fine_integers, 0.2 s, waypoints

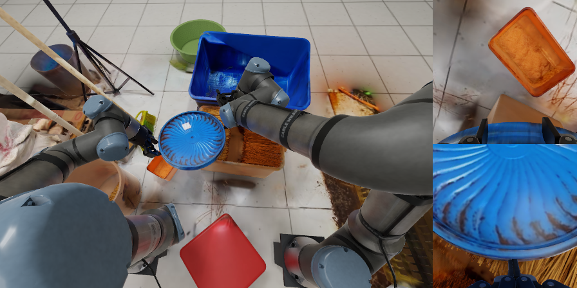R 512 -2 313, -21 32 -92, 92 40 -7, 0. L 382 295 319, 4 -25 -97, 92 40 -6, 61. Camera 71 -3 1015, 44 5 -89, 6 -100 -3
51242,-237,31307,-15345,-23082,-2240,0,38237,29506,31940,16144,24801,-2791,6064

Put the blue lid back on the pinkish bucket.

50595,2124,31421,-14990,-23223,-2269,1,36938,31018,31862,15773,24925,-2836,5987
